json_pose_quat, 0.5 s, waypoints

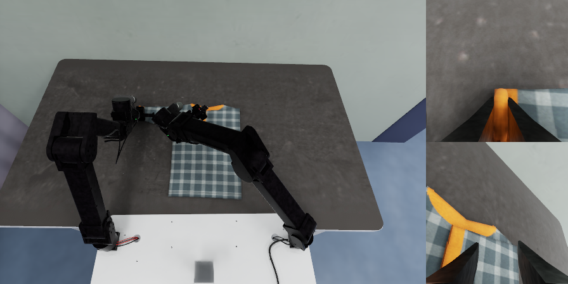R 456 13 94, 81 -44 -39, 0 -66 75, 36. L 519 284 17, 81 -4 -59, -5 -100 0, 12. Camera -98 -17 832, 49 -2 -87, -1 -100 1
{"right": {"position": [0.456, 0.013, 0.094], "rotation": [0.366, 0.812, 0.186, 0.414], "gripper": 0.036}, "left": {"position": [0.519, 0.284, 0.017], "rotation": [0.011, 0.891, -0.021, 0.454], "gripper": 0.012}}

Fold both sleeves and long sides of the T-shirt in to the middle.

{"right": {"position": [0.451, 0.000, 0.093], "rotation": [0.352, 0.825, 0.177, 0.406]}, "left": {"position": [0.518, 0.281, 0.025], "rotation": [0.010, 0.893, -0.020, 0.450], "gripper": 0.000}}
